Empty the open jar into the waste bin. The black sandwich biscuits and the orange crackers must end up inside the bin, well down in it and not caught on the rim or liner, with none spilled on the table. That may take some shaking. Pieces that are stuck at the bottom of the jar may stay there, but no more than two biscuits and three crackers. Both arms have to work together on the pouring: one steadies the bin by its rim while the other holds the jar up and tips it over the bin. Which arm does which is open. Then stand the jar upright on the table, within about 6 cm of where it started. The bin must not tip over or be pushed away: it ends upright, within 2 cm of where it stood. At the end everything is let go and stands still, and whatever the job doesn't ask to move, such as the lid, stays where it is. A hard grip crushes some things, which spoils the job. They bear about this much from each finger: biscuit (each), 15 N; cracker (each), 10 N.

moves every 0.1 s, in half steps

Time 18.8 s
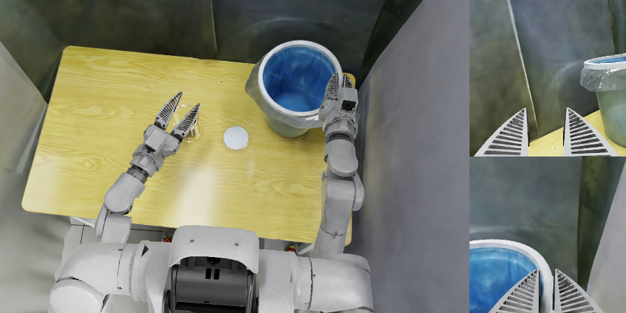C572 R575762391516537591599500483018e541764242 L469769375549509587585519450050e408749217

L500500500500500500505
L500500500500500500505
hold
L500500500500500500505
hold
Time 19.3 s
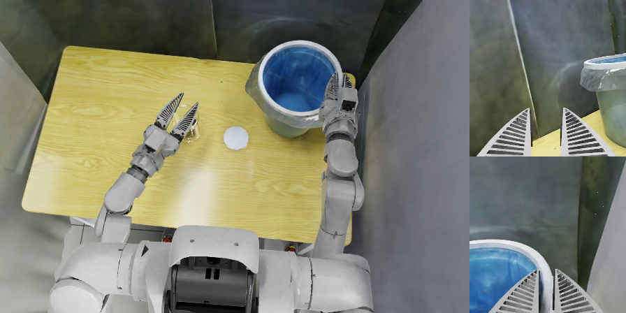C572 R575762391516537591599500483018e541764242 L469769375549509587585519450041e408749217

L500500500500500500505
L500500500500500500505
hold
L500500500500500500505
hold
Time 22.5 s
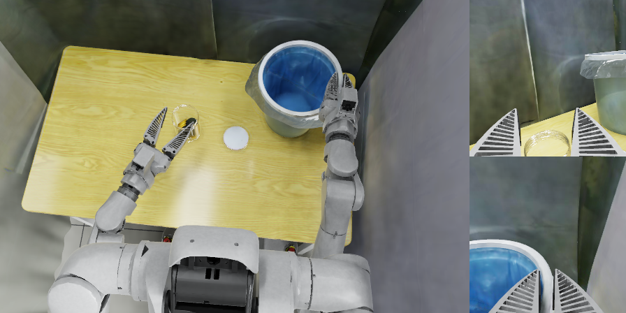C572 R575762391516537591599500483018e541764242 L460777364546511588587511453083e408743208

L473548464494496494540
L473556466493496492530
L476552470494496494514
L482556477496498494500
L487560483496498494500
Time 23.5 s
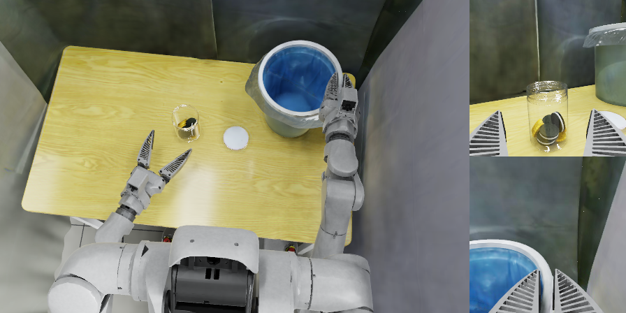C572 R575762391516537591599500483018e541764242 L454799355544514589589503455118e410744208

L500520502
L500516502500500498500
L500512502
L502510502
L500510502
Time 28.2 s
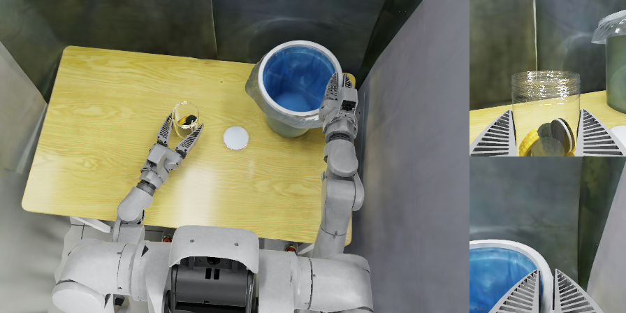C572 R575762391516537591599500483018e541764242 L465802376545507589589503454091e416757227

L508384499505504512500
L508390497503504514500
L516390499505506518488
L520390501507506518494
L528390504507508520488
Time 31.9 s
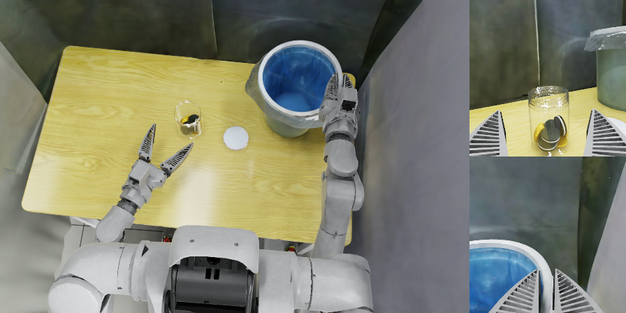C572 R575762391516537591599500483018e541764242 L455796359545514588589503455119e411745209

L500524502
L500524502
L500518502500498498500
L502514502
L502512502
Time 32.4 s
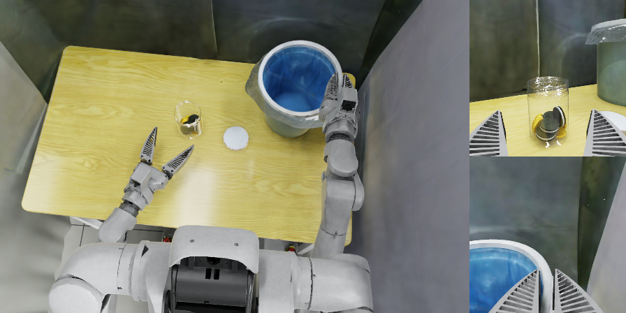C572 R575762391516537591599500483018e541764242 L455802359544514589589501455119e412747211

L500510504
L500510504
L500510504
L502510502500500498500
L502504502
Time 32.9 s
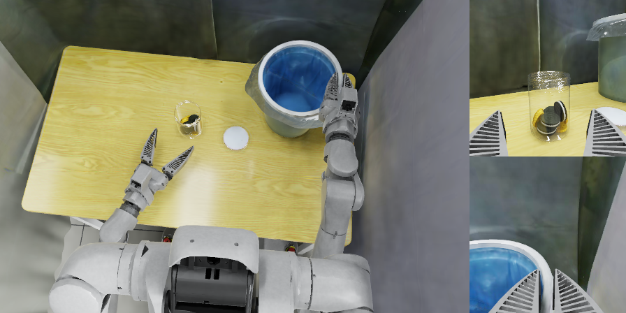C572 R575762391516537591599500483018e541764242 L455805359544514589589501455119e412748212

hold
L502498502
hold
L502496502
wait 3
L516506527504500498500
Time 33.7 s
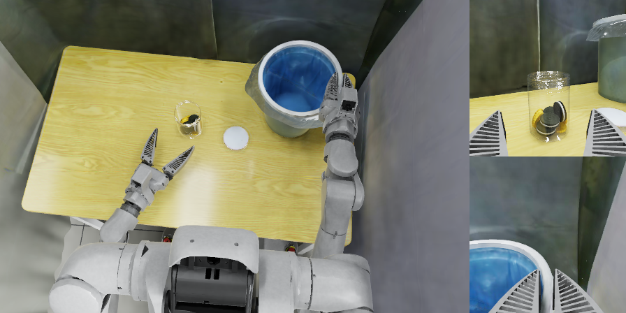C572 R575762391516537591599500483018e541764242 L456805360544513589589500455119e413749213

L530512550506500498500
L528510550506500498500
L522506547
L519508543504500500500
L517506539
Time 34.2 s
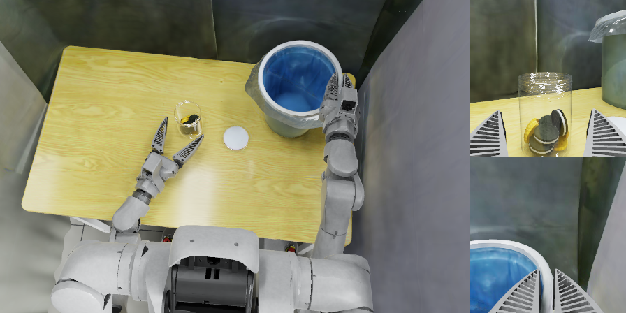C572 R575762391516537591599500483018e541764242 L462807370545509589589500455119e416755223

L512504531504500500500
L510504525
L510504521
L507502518
L505506514
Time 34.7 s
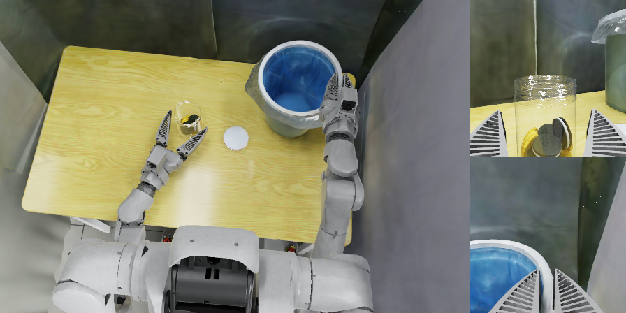C572 R575762391516537591599500483018e541764242 L465807376545507589589500455119e417758229

L505508512
L505506512
L505506512
L505506510
L502506506500498500491
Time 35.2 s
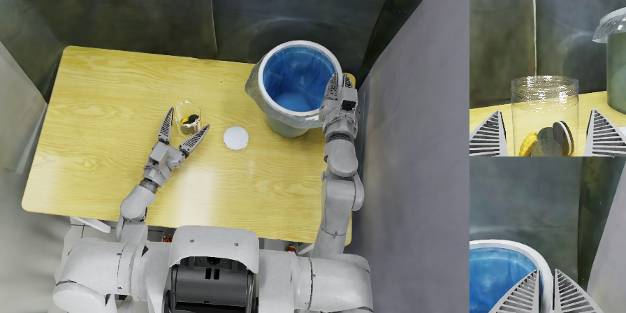C572 R575762391516537591599500483018e541764242 L466807378545507589589500455117e418759231

L500506502500498500491
L500504500500500500481
L498504500500500502481
L498504500500500502481
L498502500500500500481
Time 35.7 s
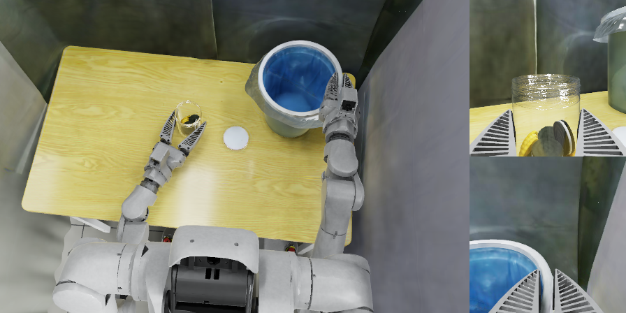C572 R575762391516537591599500483018e541764242 L466808379545507589589500455091e418759231

L498502500498500500481
L498502500498500500491
L500502500500500500491
L500502498500500500491
hold
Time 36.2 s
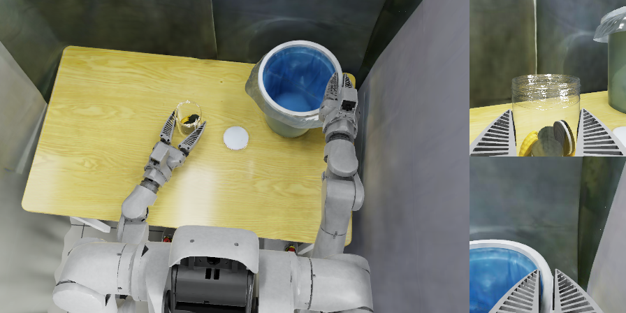C572 R575762391516537591599500483018e541764242 L466808379545507589589500455091e418759231

hold
hold
L500494500
L500488500
L500476498
L498468500
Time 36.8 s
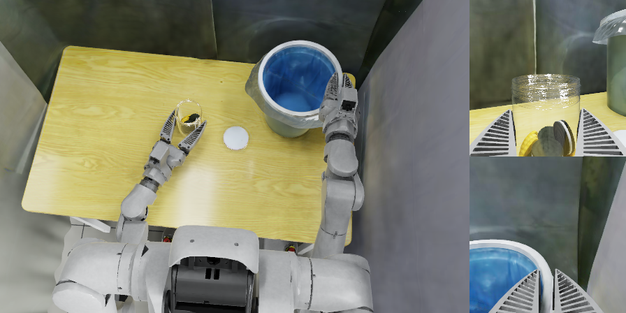C572 R575762391516537591599500483018e541764242 L467805379545507589589500455091e418758230

L496476500
L496490500
L496496500
L496496500
L496496500
L496496502
L498496502
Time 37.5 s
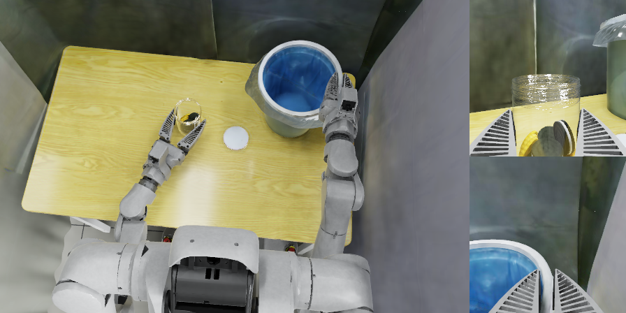C572 R575762391516537591599500483018e541764242 L466803379545507589589500455091e418758228

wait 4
L500484500
L502472500500502502490
L502462500500502504490
L504454498500502506490
L506444498501504508490
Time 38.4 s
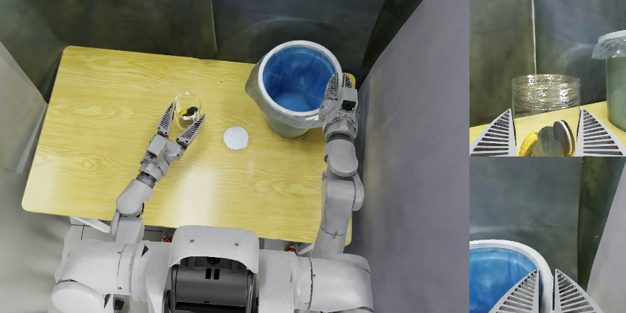C572 R575762391516537591599500483018e541764242 L467793379546507589589503454091e416756225

L508438497501504508490
L512426499503504510490
L516418501505506512490
L520412503505506516490
L526408504505506518490
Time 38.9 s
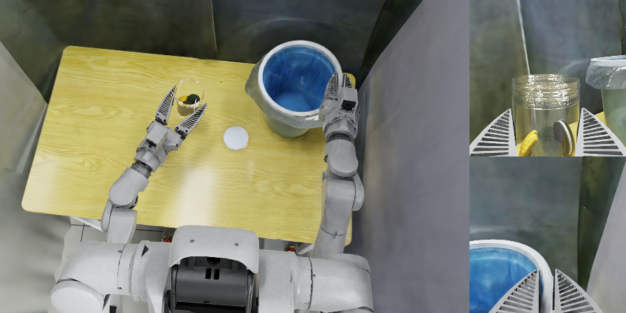C572 R575762391516537591599500483018e541764242 L470772380548508587586514451091e413754223

L536406505507506520490
L545406507512508523490
L555408512514508527490
L563412517516508531490
L572424521518508533490
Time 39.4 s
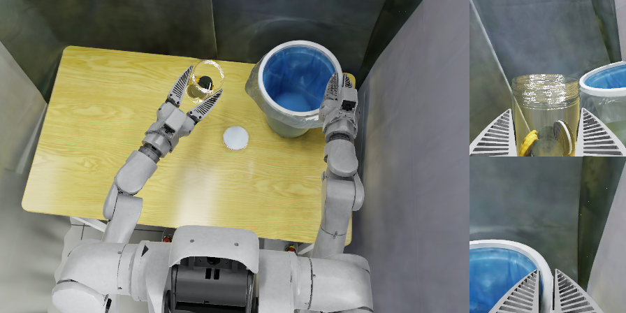C572 R575762391516537591599500483018e541764242 L484750382552511585577538448091e408755231

L578434522520510533490
L572450523520508529490
L564464523518506525490
L558472520514506521490
L558478522514506521490
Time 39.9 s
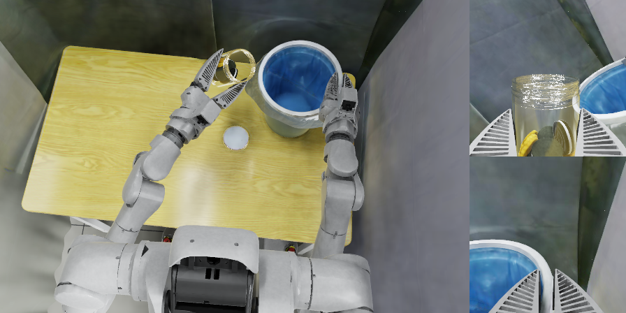C572 R575762391516537591599500483018e541764242 L502740386556510582562561450091e407758251

L562482521516506523490
L562484523516506523490
L562486523514506521490
L564486523514506521490
L564486523516506521490
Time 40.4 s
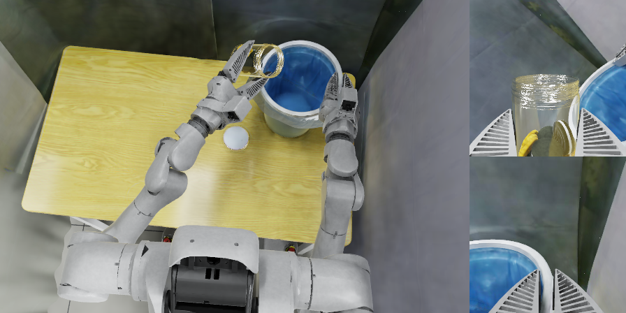C572 R575762391516537591599500483018e541764242 L519737390559511580546577455091e410758269

L562488525516506521490
L564492525516506521490
L560490524515506519490
L537492517511504511490
L531492514509502509490
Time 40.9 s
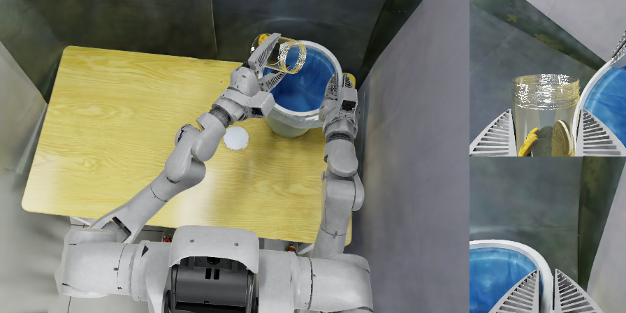C572 R575762391516537591599500483018e541764242 L533737394562511578532587463091e415756283

L535496511507502510490
L533496512507502508490
L525496512507502508490
L521498508506502506490
L517496507504502506490
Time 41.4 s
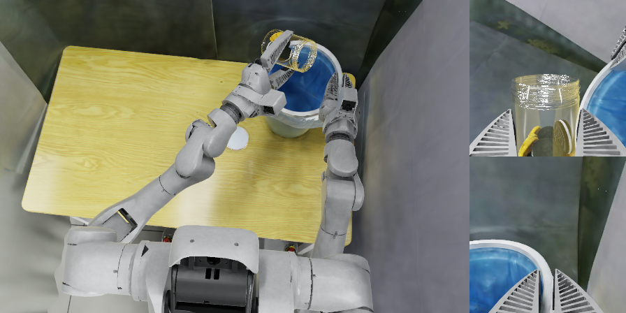C572 R575762391516537591599500483018e541764242 L539736396563511577526590466091e418755288

L514498505
L514496505504500504490
L514500505
L513498507504500504490
L510496505
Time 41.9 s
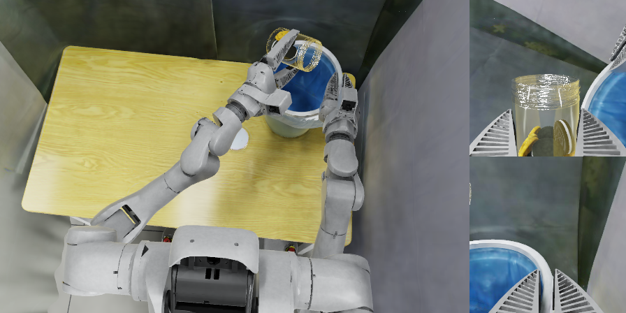C572 R575762391516537591599500483018e541764242 L543736397563511577523592468091e420754291

L506496504
hold
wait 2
L500498502527504534490
L500498502553510564490
L494500506564510577490
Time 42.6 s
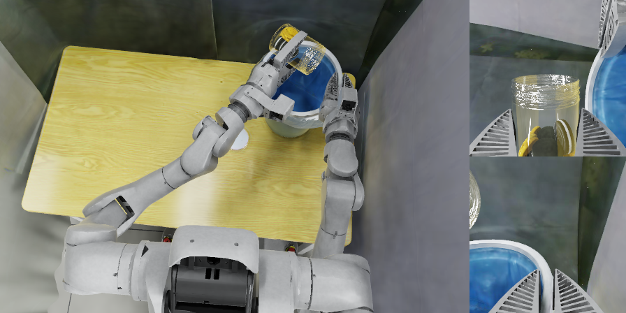C572 R575762391516537591599500483018e541764242 L544736396563510577494599491091e416749298

L491502509564510579490
L493500509564510579490
L491498511564508579490
L493498511564508579490
L493494511564510577490
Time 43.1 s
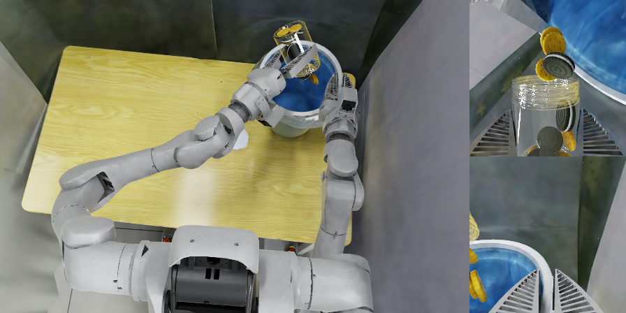C572 R575762391516537591599500483018e541764242 L544737396563511577435562544091e407734311

L493494509564510577490
L493492509564510577490
L494492506539506545490
L493490509513500513490
L496496502
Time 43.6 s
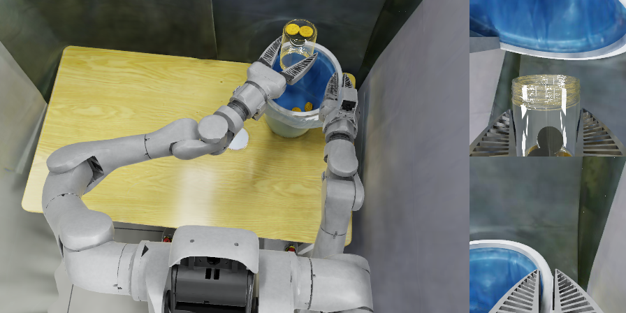C572 R575762391516537591599500483018e541764242 L543736397563510577422514562091e404724317

hold
hold
hold
hold
L500500500471494464490
L500500500441490428490
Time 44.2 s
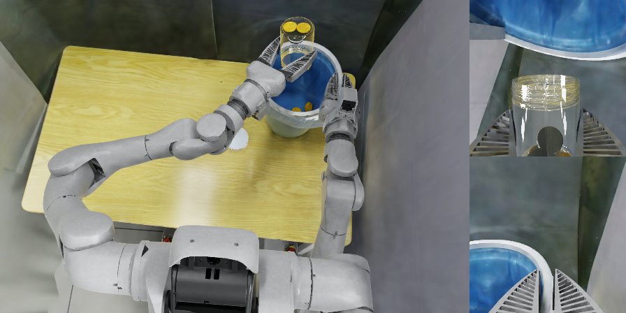C572 R575762391516537591599500483018e541764242 L543734398562510577425534556091e405727315

L502510496427488411490
L502516494425488411490
L502516494425488411490
L502512496427488411490
L504512496427488411490
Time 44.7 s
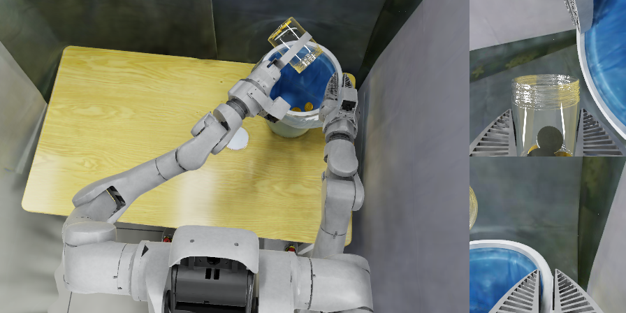C572 R575762391516537591599500483018e541764242 L543735398563510577478597505091e412746300

L502512496425488411490
L473510486447490438490
L446506476471490464490
L444508478482492479490
L442514478482494479490
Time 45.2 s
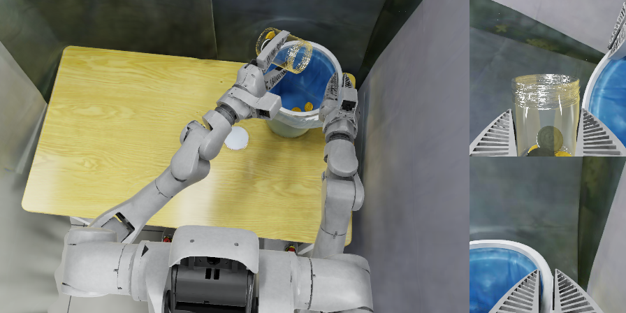C572 R575762391516537591599500483018e541764242 L534735395561510578521593471091e416756284

L432512479480494477490
L440514480483494481490
L442514478485492481490
L434514477482492477490
L442516478482494479490
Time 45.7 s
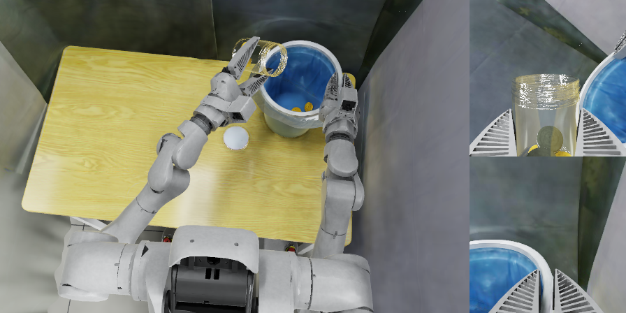C572 R575762391516537591599500483018e541764242 L518736390559510580540583461091e410758269

L444518478485494481490
L436518477482492477490
L446516478484494479490
L446518478484494479490
L438520477484494477490
